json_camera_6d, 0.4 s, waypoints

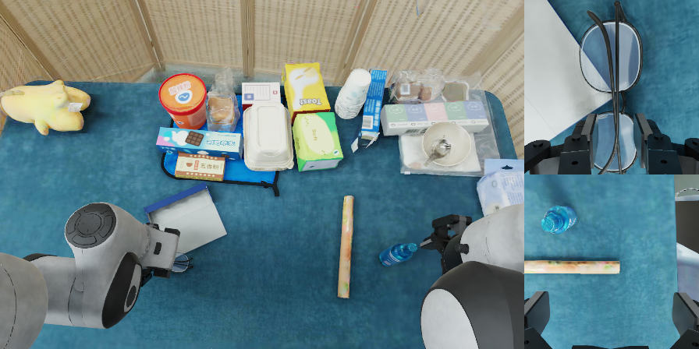R 254 155 522, -5 41 91, -14 90 -41, 85. L -247 194 790, -2 38 93, -14 92 -37, 26. Camera 840, 2 -37 -93
{"right": {"position": [0.254, 0.155, 0.522], "rotation": [0.990, 0.143, -0.013, -0.136, 0.902, -0.409], "gripper": 0.085}, "left": {"position": [-0.247, 0.194, 0.790], "rotation": [0.990, 0.139, -0.040, -0.143, 0.916, -0.374], "gripper": 0.026}}

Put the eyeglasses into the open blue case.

{"right": {"position": [0.254, 0.155, 0.522], "rotation": [0.990, 0.143, -0.013, -0.136, 0.902, -0.409], "gripper": 0.085}, "left": {"position": [-0.247, 0.195, 0.789], "rotation": [0.990, 0.139, -0.040, -0.143, 0.916, -0.374], "gripper": 0.000}}
